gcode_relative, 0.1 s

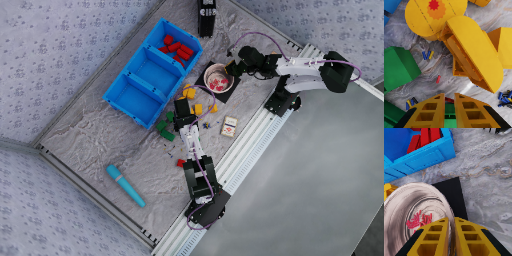R 273 -238 65, 67 18 -72, -7 -95 -30, 6. L 272 79 40, 18 -19 -96, -70 -71 1, 11. Camera 87 285 1290, 11 -16 -98, -79 -61 1

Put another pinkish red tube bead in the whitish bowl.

T1 G91 G1 X0.0 Y0.0 Z0.0 A0.0 B0.0 C0.0 S1.7
T2 G91 G1 X0.2 Y1.1 Z-1.5 A0.1 B0.2 C0.0 S0.0
